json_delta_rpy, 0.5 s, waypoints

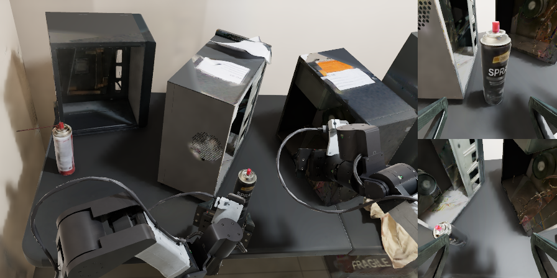R 276 -256 292, 81 -1 -58, -1 -100 0, 98. L 247 -71 124, 86 -45 -24, -46 -89 1, 96. Camera -258 158 862, 71 -19 -68, -12 -98 15

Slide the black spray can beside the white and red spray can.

{"right": {"position": {"x": 0.0, "y": 0.0, "z": 0.2}}, "left": {"position": {"x": -7.2, "y": -13.4, "z": -5.6}, "rotation": {"roll": 1.6, "pitch": 0.3, "yaw": 0.2}, "grip": 0.99}}
